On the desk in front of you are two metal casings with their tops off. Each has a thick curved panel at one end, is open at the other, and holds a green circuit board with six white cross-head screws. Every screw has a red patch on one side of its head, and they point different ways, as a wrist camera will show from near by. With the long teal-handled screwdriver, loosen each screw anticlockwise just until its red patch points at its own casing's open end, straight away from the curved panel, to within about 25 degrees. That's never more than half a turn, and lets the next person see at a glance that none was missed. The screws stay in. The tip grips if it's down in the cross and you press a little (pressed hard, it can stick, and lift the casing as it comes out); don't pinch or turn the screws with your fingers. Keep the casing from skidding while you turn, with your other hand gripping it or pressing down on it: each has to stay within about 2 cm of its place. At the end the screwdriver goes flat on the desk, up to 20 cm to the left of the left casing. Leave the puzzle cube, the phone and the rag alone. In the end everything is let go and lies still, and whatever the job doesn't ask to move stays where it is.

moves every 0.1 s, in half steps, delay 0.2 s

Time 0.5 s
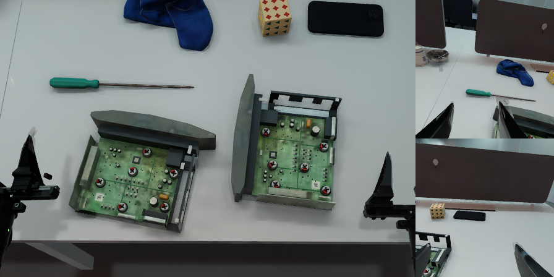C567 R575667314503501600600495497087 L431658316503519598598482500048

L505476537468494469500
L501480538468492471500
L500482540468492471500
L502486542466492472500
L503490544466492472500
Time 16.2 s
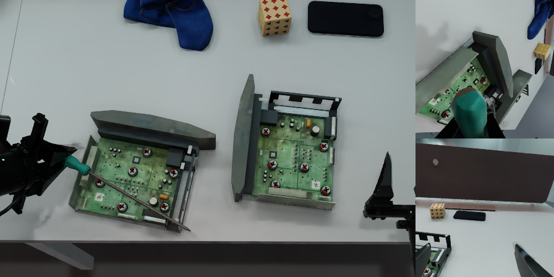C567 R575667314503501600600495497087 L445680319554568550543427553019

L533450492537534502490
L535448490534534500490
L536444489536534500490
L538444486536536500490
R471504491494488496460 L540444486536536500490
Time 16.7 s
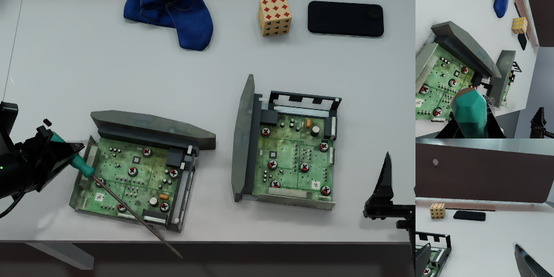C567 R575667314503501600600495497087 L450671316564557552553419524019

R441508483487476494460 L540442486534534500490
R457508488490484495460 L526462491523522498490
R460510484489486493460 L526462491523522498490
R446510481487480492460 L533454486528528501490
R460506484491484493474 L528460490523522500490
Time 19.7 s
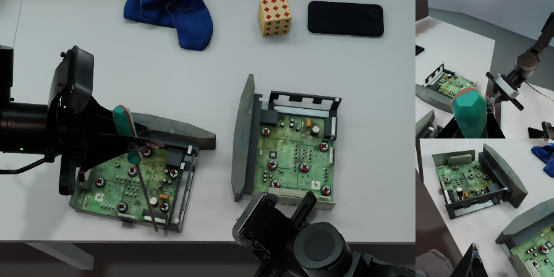C567 R507684292432554550556493583000 L479633305596529503512470405019

R460504489494484500500 L507510491518520496490
R461504486496484499500 L507514491516518496490
R466502489496488499500 L507508489515516495490
R474500492496490499500 L506504492513514493490
R484498497498494501500 L504504494511514494490
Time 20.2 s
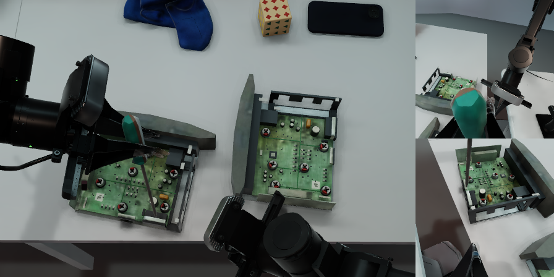C567 R498687288428559536544498590000 L480637304595531494499484401019

R493496498 L504504494511514496490
R497496499 L504506492513514495490
R496494499 L504508492513516495490
R496494499 L504508494513516495490
R497494499 L504502494509510495490
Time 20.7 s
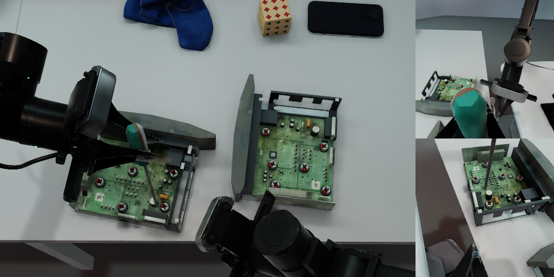C567 R496687288428560534542499591000 L480641304594532488489494401019

R498496501 L502496495504504494490
L501494497
L501494497
L503492497
L503492497
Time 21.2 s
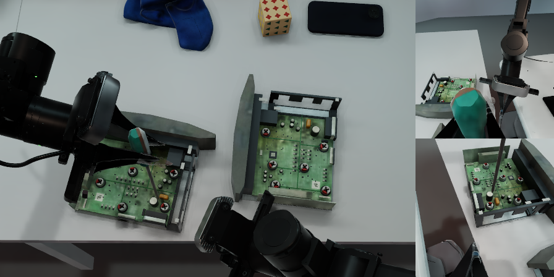C567 R496687288427560534541499591000 L481642304593533485485497401019

L501492497
L501494497
hold
hold
hold
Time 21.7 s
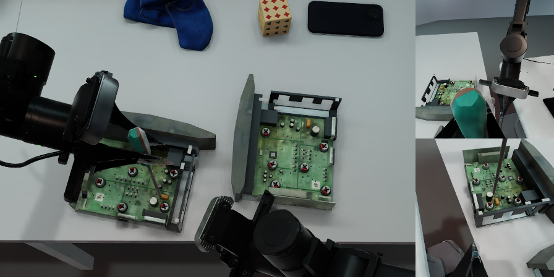C567 R496687288427559534541499591000 L481641303594531485485498401019

hold
R483498523
R466498548
R469498543
R468504541
R464508547
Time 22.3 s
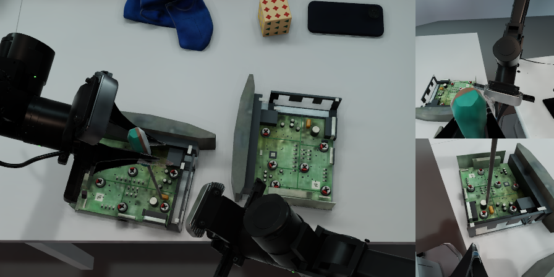C567 R492686294427559534542499591000 L481641303594531485485498401019

R470508541
R477514530500496500500
R481524524
R484526521
R489516510
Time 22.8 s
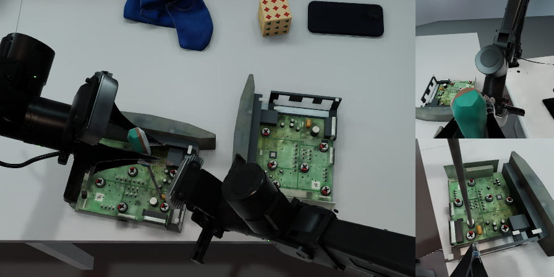C567 R485688303427559534541499591000 L481641303594531485485498401019

R493514505
R497518503
R499522503
R502518499
R502520495
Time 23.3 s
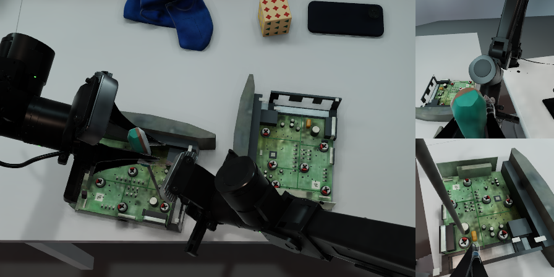C567 R483692306426559533541499591000 L481641303594531485485498401019

R502522495
R502526495
R503522497
R503518497
R507516495
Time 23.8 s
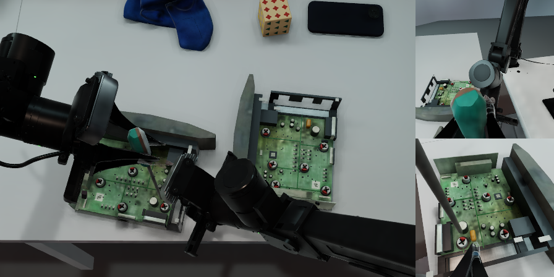C567 R482694306426558534540499591000 L481641303594531485485498401019

R508516493
R508516493
R508516493496498495500
R508516493496498495500
R508516493496500495500
R507516495
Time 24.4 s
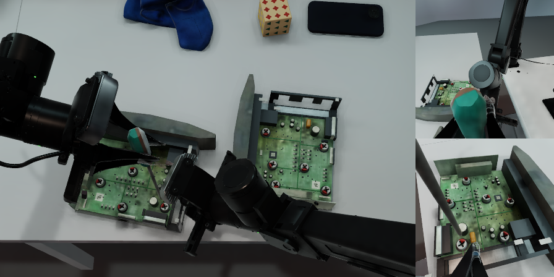C567 R482694306425557533540499592000 L481641303594531485485498401019

R507514495498500494500
R506514494496500495500
R506514494
R506514494
R506516494
R507518495
R505522496
R505524496496500495500
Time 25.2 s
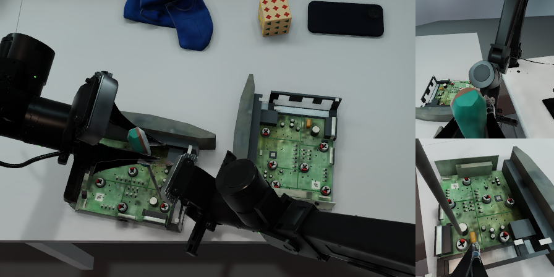C567 R482694306425557533540499592000 L481641303594531485485498401019

R507522495495500493500
R511522494495500493500
R511522494495500493500
R511522494495500493500
R511522494495500491500
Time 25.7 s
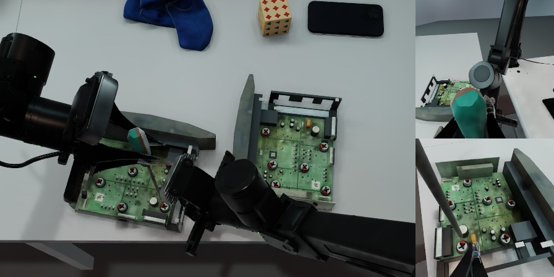C567 R481694307424555533539499592000 L481641303594531485485498401019

R511522494495500491500
R511522494495500491500
R509522495495500493500
R511522494495500493500 L505502496
R511522494495500491500 L507502491
R511522494495500491500 L506516494
R511522494495500491500 L504528499
R511522494495502493500 L501530504
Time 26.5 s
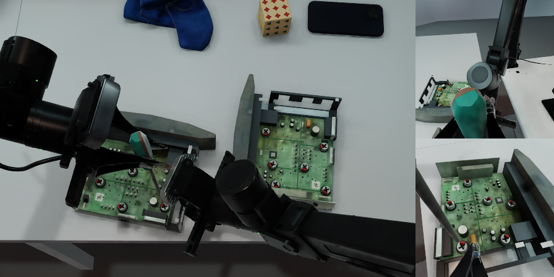C567 R481694306424555533539499592000 L482642302594530485484498401019

R511522494495502493500 L501520504
R511522494495500491500 L501516504
R511522494495500491500 L501516504
R511522494495500491500 L499516503
R511522494495502491500 L499512503
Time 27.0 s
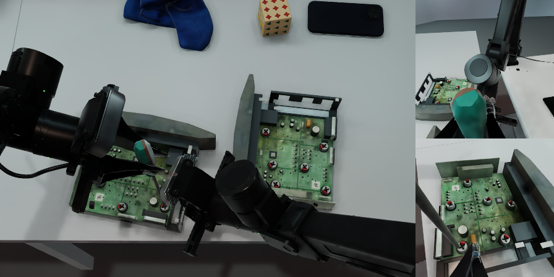C567 R481694306424555534539498592000 L482647302594530484485497401019

R511522494495502491500 L501512502
R511522494495500491500 L501518502
R511522494495500493500 L499518504
R511522494495500493500 L500514506502500506490
R511522494493502492500 L500510506504500505490
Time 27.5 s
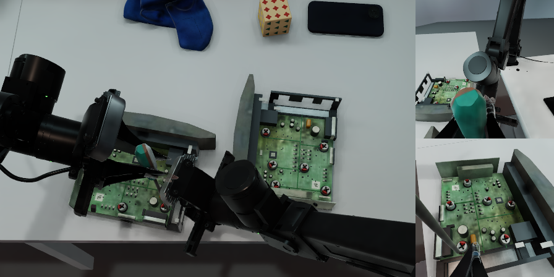C567 R481694306424555534539498592000 L482650301594529484484497401019

R511522494493502492500 L499508504504500505490
R511522494493500492500 L498508505504500505490
R511522494493500492500 L498508505504500505490
R511522494495502491500 L499508504
R511522494495502493500 L499506504
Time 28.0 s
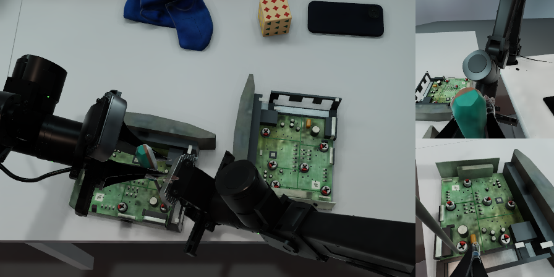C567 R481694306424555534539498592000 L482650301594529484484496401019

R511522494495502493500 L499504504
R511522494493500492500 L498504505
R511522494493500492500 L499504504
R511522494495502491500 L499504503
R511522494495502491500 L499502503
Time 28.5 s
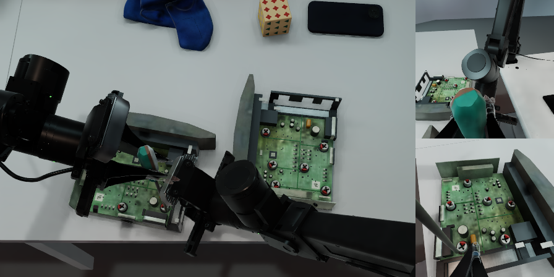C567 R481694306424555533539498592000 L482650301594530483483496401019

R511522494495502491500 L499502503
R511522494495502493500 L499502503
R511522494495502493500
R511522494493500492500 L501506502
R511522494493500492500 L501508502
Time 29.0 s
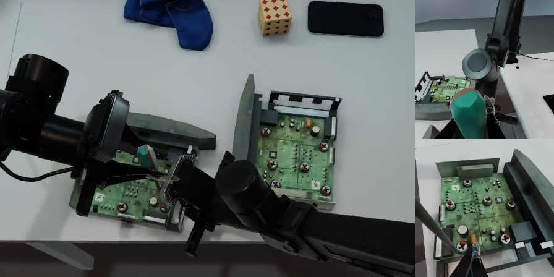C567 R481694306424555534539498592000 L482650301594530483483497401019

R511522494493500492500 L501508502
R511522494495502491500 L500508500
R511522496495502491500 L500508500
R511522496495502491500 L500508500
R511522494495502491500 L500508500
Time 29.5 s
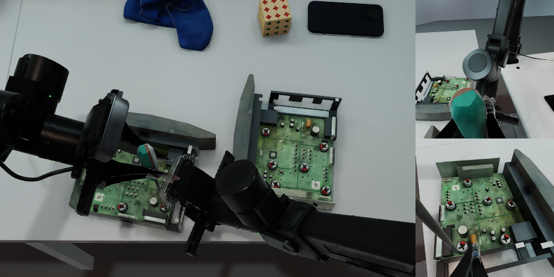C567 R481694306424555533539498592000 L482650301594530483483498401019

R511522494495502491500 L500508500
R511522494495502493500 L500508500
R511522494494500494500 L500508500
R511522494493500492500 L499506503501486502490
R511522494493502492500 L498506505499474503490
R511522494495502491500 L498506513497464503490
R511522496495502491500 L500506517495458504490
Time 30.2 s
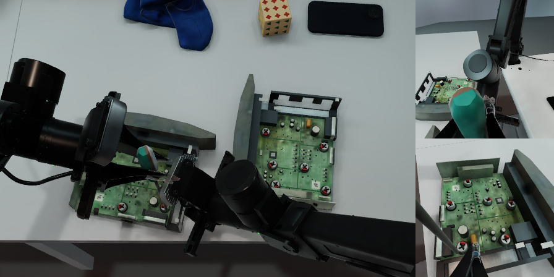C567 R481694306423555533539498592000 L482650301595529490490500401019

R511522496495502491500 L500508519493454505490
R511522494495502491500 L499508522493452505490
R511522494495502491500 L497508522492452503490
R511522496495502491500 L495508521492450503490
R511522496493502492500 L494508519494450502490
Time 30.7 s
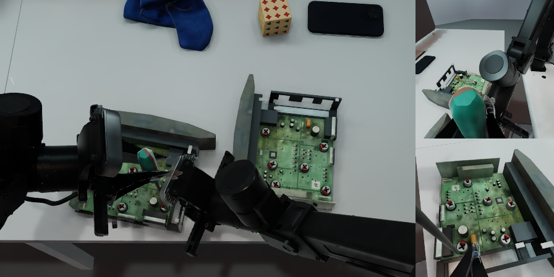C567 R481694306424555534539498592000 L483650302594529516517500401019

R511522494493500492500 L492510520494450502490
R511522494495500493500 L490510520494452500490
R511522494495502493500 L488510519494452500490
R511522494495502491500 L489510517494452502490
R511522494493502492500 L486512515494452502490
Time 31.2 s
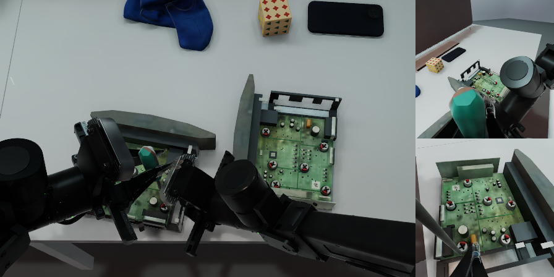C567 R481694306424555533539498592000 L484650304583529547549500413019

R511522496493502492500 L486512514494452500490
R511522494493502492500 L483512512494450500490
R511522494495502491500 L483512511494452502490
R511522496495502493500 L484510510494454502490
R511522496495502493500 L484510508496454501490
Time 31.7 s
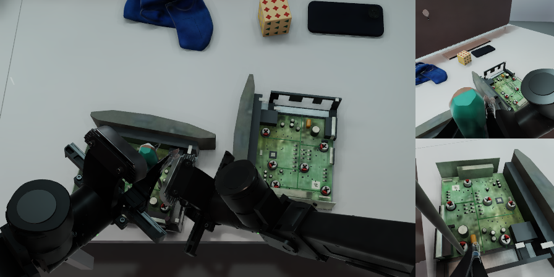C567 R481695306424555534539498592000 L484650306562529573576500435019

R511522494493500492500 L481510507496452501490
R511522494493500492500 L481508507496452501490
R511522494495502491500 L482508504496454501490
R511522494495502491500 L484510502496456501490
R511522496495502493500 L483510500496458501490
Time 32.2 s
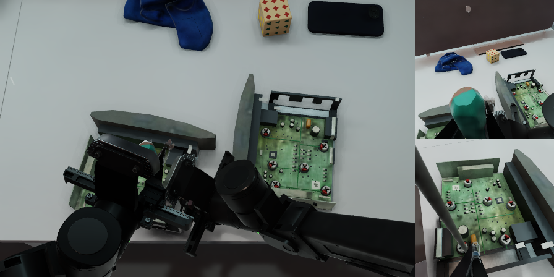C567 R481694306424555533539498592000 L483650308532529590594500466019

R511522496495502493500 L482510498496458501490
R511522494493502492500 L482510498496458501490
R511522494493500492500 L483510495496460501490
R511522494493502492500 L483508495498462501490
R511522496495502491500 L487500494498478501490
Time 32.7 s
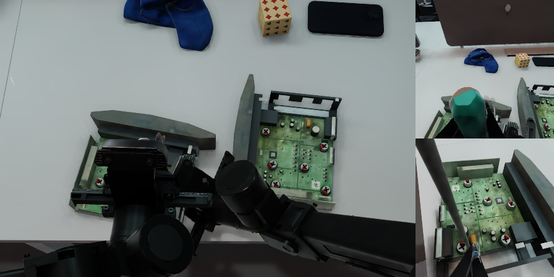C567 R481694306424555534539498592000 L481650309499530596600500501019

R511522496495502491500 L487492494497492499490
R511522494495502491500 L492484494
R511522496495502491500 L498480494
R511522496495502491500 L498488494
R511522494495502491500 L498498494
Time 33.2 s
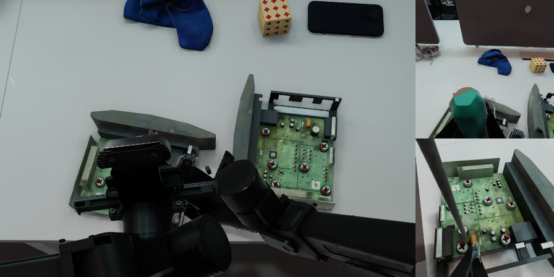C567 R481695306424555534539498592000 L479647309487530595599501514019

R511522496495502493500 L498502494
R511522496495502493500 L499502496
R511522494493500492500 L499502496
R513522493493500492500 L501502496
R511522494493502492500
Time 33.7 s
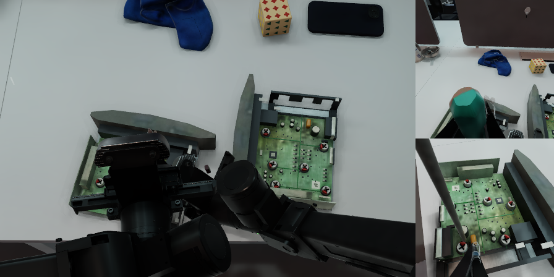C567 R481694306424555534539498592000 L479647309486530594599502514019

R511522496495502491500
R511522494495502491500
R511522496495502491500
R511522496495502491500
R511522494495502491500
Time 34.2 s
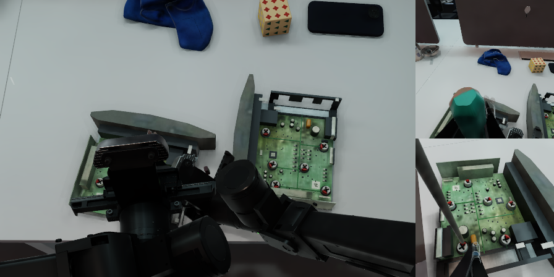C567 R481695306424555533539498592000 L479647309487531594599501513019

R511522496495502491500 L503498501500514500490
R511522496495502491500 L504496501500526500490
R511522496495502491500 L511488502502538499490
R511522496495502493500 L516488503503542501490
R511522496495502493500 L518488502503546501490
R513522493495502491500 L519488500503546501490
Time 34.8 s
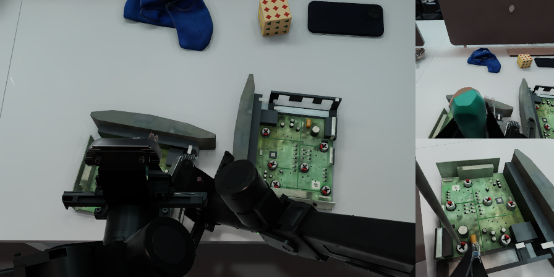C567 R481695306424555533539498592000 L479646308507531595600500493019

R513522493493502492500 L520492497503548501490
R511522496495502491500 L519494495502548499490
R511522496495502491500 L519494495502548499490
R511522496495502491500 L521494493502550499490
R511522494495502491500 L520494491502550499490
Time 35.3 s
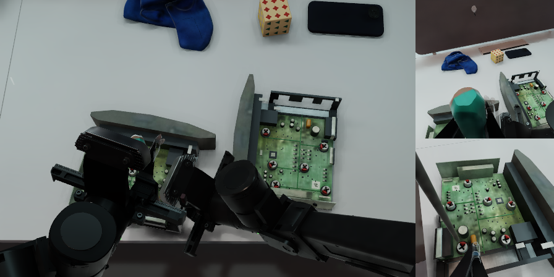C567 R481694306423555534539498592000 L480646307535532588593500463019

R511522496495502491500 L522494490503550497490
R511522496495502491500 L519496489503550497490
R511522496493502492500 L521494486503552497490
R511522496493502492500 L519492482503552497490
R511522496495502491500 L519490482504552499490
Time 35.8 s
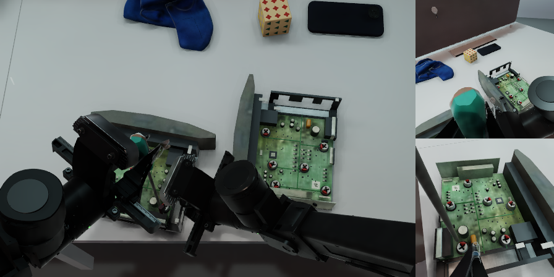C567 R481695306424555534539498592000 L481646307563533571575499434019

R511522496495502493500 L517488483505552496490
R511522496495502493500 L515488482505552496490
R513522493493502492500 L514488480505554496490
R513522493493502492500 L512488479507554495490
R511522496495502491500 L512490479507552495490
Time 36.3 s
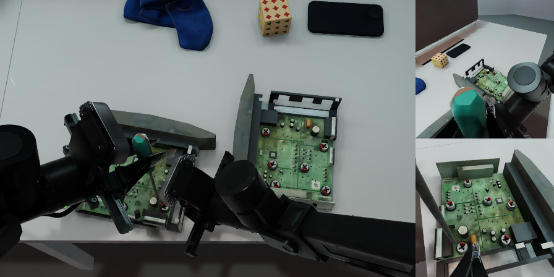C567 R481695306424555534539498592000 L482646305585534541544496410019

R511522496495502491500 L509488478505552496490
R511522496493502492500 L507490478505552496490
R511522496495502491500 L505492477504552494490
R511522496495502491500 L505492477504550492490
R511522496495502491500 L502490476504548492490
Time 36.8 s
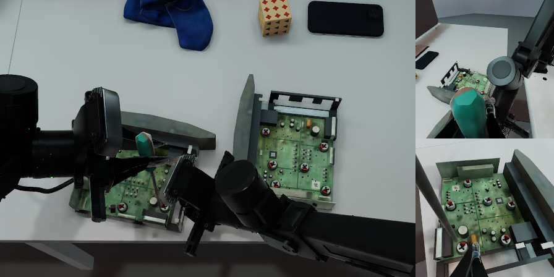C567 R481695306424555534539498592000 L482646304594534508510496401019

R511522496495502491500 L500490477503544490490
R511522494495502491500 L500490477501540491490
R511522496495502491500 L501486480500526489490
R511522496495502491500 L501484485500512489490
R511522496493500492500 L504480492502504487490
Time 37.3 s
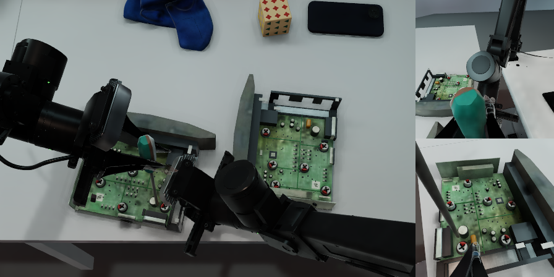C567 R481695306424555534539498592000 L482647303592535481481496402019

R511522496494502494500 L503482497500502487490
R511522496495502493500 L503484497498500488490
R513522493495502491500 L503484497497500491490
R513522495495502491500 L503488497497500492490
R511522496495502491500 L501492497
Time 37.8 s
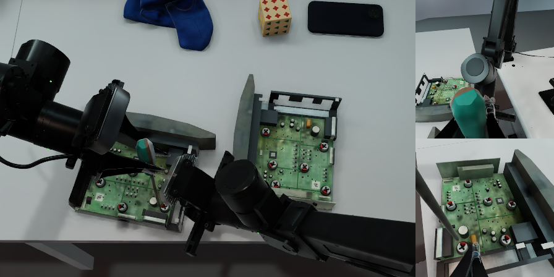C567 R481695306423555533539498592000 L482646302592533478478498403019

R511522496495502491500 L502496499
R511522496495502491500
R511522496495502491500
R511522496495502491500
R511522496495502491500 L499504503
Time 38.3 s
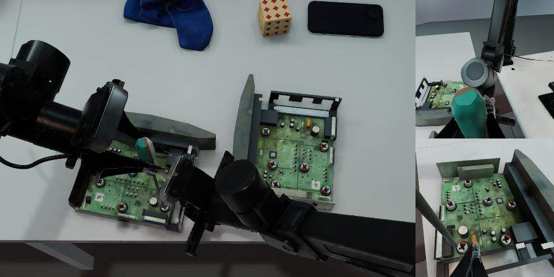C567 R481695306423555533539498592000 L482645302593530478478498403019

R511522496495502491500 L498506505501500502490
R511522496495502491500 L499512504
R511522496495502491500 L501518502
R511522496495502491500 L499514503
R511522496495502491500 L499508503
R511522496495502491500 L501506502
R511522496495502491500 L501506502
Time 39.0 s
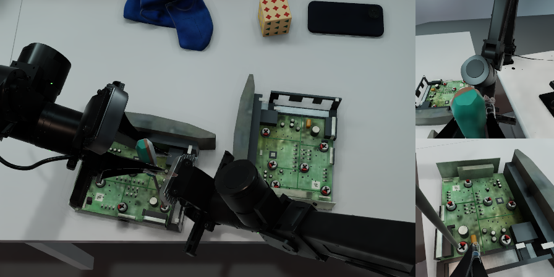C567 R481695306423555533539498592000 L482647302593530478478498403019

R511522496495502491500 L499506503
R511520496495502493500 L499504503
R511522496495502493500 L500504500
R513522495495502491500
R513522493495502491500
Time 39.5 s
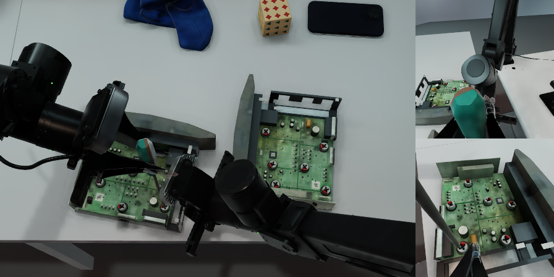C567 R481695306423555533539498592000 L482647302593530478478497403019

R511522496495502491500 L501500502
R511522496495502491500 L501496504
R513522495495502491500 L501500504
R513522495495502491500 L501504502
R511522496495502491500 L500512500
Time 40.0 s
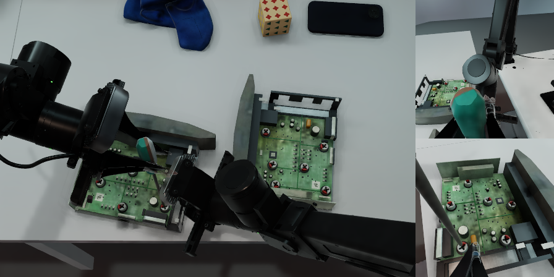C567 R481695306423555533539498592000 L482647302593531478478498402019

R511522496495502491500 L500516500
R511522496495502491500 L500512500
R511522496495502491500 L501512502
R511522496495502491500 L500516500
R511522496495502491500 L500518500
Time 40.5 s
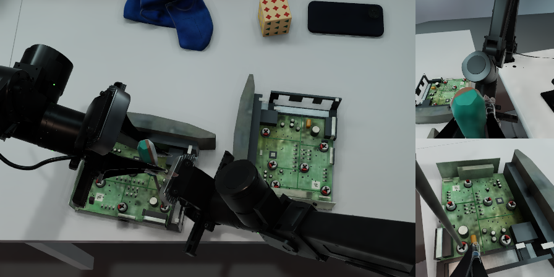C567 R481695306423555533539498592000 L482649302593531478478498403019

R511522496495502491500 L500512500
R511522496495502491500 L500512500
R511522496495502491500 L500512500
R511522496495502491500 L500512500
R513522495495502491500 L500512500
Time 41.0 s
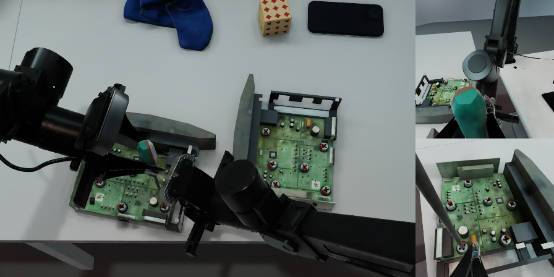C567 R481695306423555533539498592000 L482650303593529479479498402019

R513522495495502491500 L500512500
R511522496495502491500 L498512501
R511522496495502491500 L498512501
R513522495495502491500 L499510503502490506490
R511522496495502493500 L499510504502478506490
R511522496495502491500 L499510509500470506490
R513522495495502491500 L499510515498466507490
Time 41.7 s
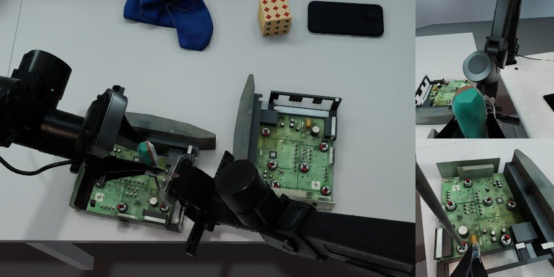C567 R481695306423555533539498592000 L482650302594528482482499402019

R513522495495502491500 L500510517496462506490
R511522496495502491500 L498510518496458506490
R511522496495502491500 L499510520494456506490
R511522496495502491500 L497510520493454505490
R511522496495502491500 L495510521493452505490
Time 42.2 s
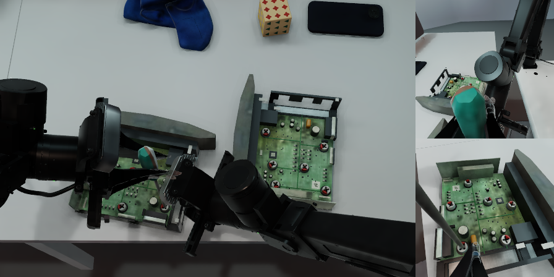C567 R481695306423555533539498592000 L483650302596528506506501400019

R513522495495502491500 L492510520491452503490
R513522495495502491500 L492512518491468503490
R511522496495502491500 L493510511492484503490
R511522494495502491500 L496510506492494503490
R513522495495502491500 L495512504494494502490
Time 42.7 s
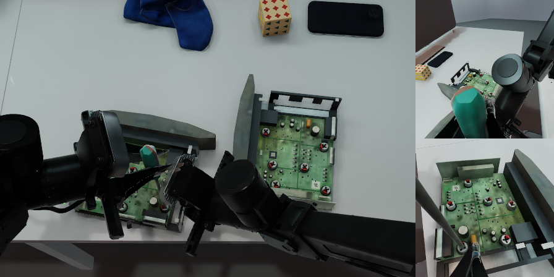C567 R481695306423555533539498592000 L484650303590529531532501405019

R513522495495502491500 L495512504494496502490
R513522495495502491500 L497510503494496502490
R511522496495502491500 L496510501495498504490
R511522496495502491500 L496510501495498504490
R513522495495502491500 L496508501
